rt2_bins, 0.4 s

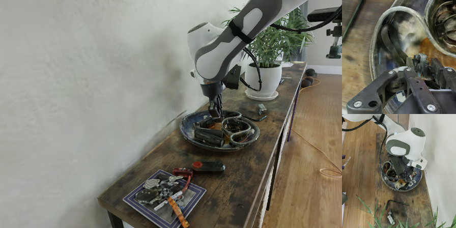R 647 -253 50, -15 -24 -96, -24 95 -20, 31. Camera 370 433 421, 54 -72 -43, -82 -57 -7

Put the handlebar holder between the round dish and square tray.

0 136 199 153 145 118 164 255
